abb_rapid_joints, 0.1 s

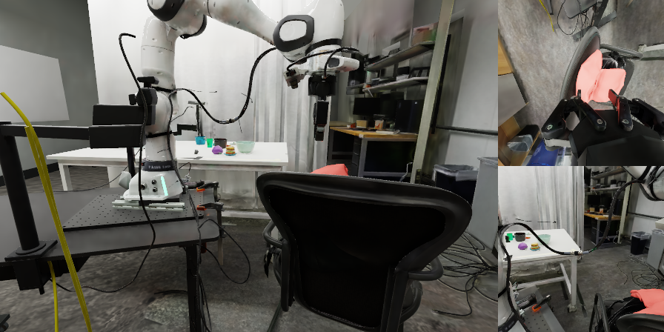R joints -15 7 -19 -113 2 120 -11, 485 -320 255, -2 -1 -100, 40 91 -2, 66. Camera 159 -926 330, 19 95 -24, 98 -20 0
MoveAbsJ [-14.7,7.1,-19.3,-113.1,1.7,119.9,-10.7], vmax, fine, tool0;
g_MoveTo 66.2;

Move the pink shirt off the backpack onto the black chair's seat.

MoveAbsJ [-16.2,11.6,-19.6,-106.8,4.2,117.7,-12.3], vmax, fine, tool0;
g_MoveTo 66.8;
